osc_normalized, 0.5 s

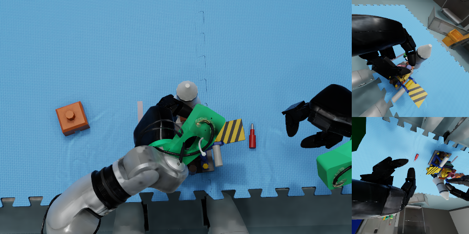R 284 -208 189, -15 34 -93, 67 72 16, 18, tips -2 70 133, -2 95 131, -43 38 56. L 329 -21 174, 21 -61 -76, -94 -35 3, 11, tips 11 -78 130, 11 -92 130, -37 -38 67. Camera 79 29 1040, 29 -2 -96, -7 -100 0

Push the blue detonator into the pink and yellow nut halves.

[0.000, 0.000, 0.000, 0.000, 0.000, 0.000, 0.53, 0.000, 0.000, 0.000, 0.000, 0.000, 0.000, 0.000, 0.000, 0.000, -0.006, 0.032, -0.011, 0.000, 0.000, 0.000, 1.00, 0.000, 0.000, 0.000, 0.000, 0.000, 0.000, 0.000, 0.000, 0.000]
